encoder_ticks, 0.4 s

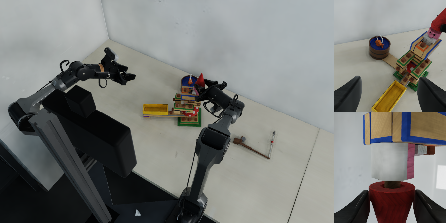R joints 3 109 -78 91 60 66, 454 -83 265, 41 89 -22, -91 42 0, 46. L joints -16 55 -57 -13 39 10, 280 181 348, 78 -37 -51, -39 -92 8, 58. Camera -346 -411 1176, 51 33 -79, 53 -85 -1
2084,3290,1158,3082,2734,2803,46,1871,2669,1401,1896,2488,2159,58

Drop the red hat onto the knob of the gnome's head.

2086,3297,1167,3089,2731,2790,64,1871,2669,1401,1896,2488,2159,58
